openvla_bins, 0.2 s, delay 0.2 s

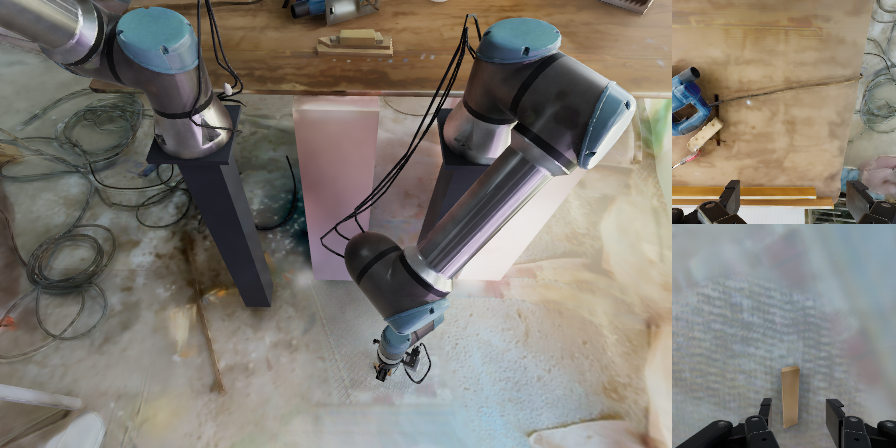R 159 462 1351, 0 54 84, -42 76 -49, 48. L -338 -726 717, 1 11 99, -100 -2 1, 88. Camera 607, 0 -55 -84

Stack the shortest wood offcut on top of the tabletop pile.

128 132 135 128 128 128 129 128 128 128 128 128 128 255
